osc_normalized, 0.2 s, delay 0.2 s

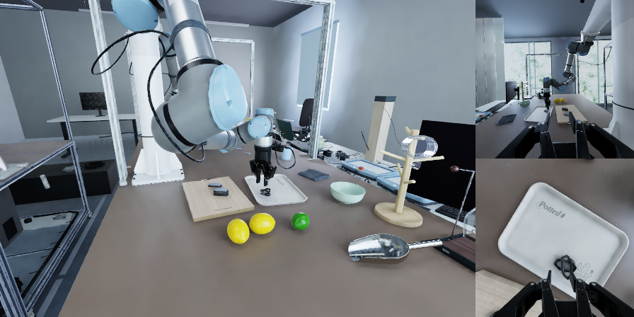R 439 -399 55, 0 -1 -100, 40 -91 1, 42. L 349 178 279, -1 -100 0, -100 1 0, 46. Camera 49 -1247 464, 29 91 -31, 95 -31 0

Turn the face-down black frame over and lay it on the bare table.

[-0.001, 0.002, -0.002, -0.009, 0.001, 0.002, 0.06, 0.000, 0.000, 0.000, 0.000, 0.000, 0.000, -0.05]
